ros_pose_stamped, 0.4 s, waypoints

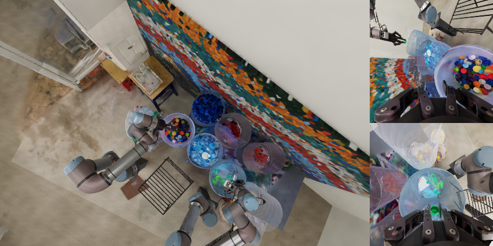R 335 -372 364, 5 9 -100, -84 55 1, 24. L 507 141 358, 16 -79 -59, -12 58 -81, 51. Camera 476 56 1569, 8 4 -100, 43 -90 0
right_pose: {position: {x: 0.3347, y: -0.3716, z: 0.3637}, orientation: {x: -0.474, y: 0.879, z: 0.027, w: 0.041}}
right_gripper: {position: 0.0235}
left_pose: {position: {x: 0.5066, y: 0.1410, z: 0.3581}, orientation: {x: -0.091, y: 0.887, z: -0.450, w: 0.045}}
left_gripper: {position: 0.0508}

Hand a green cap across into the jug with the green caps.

right_pose: {position: {x: 0.3370, y: -0.3707, z: 0.3345}, orientation: {x: -0.469, y: 0.872, z: -0.067, w: -0.128}}
right_gripper: {position: 0.0000}
left_pose: {position: {x: 0.5059, y: 0.1348, z: 0.3265}, orientation: {x: -0.094, y: 0.917, z: -0.386, w: 0.039}}
left_gripper: {position: 0.0542}
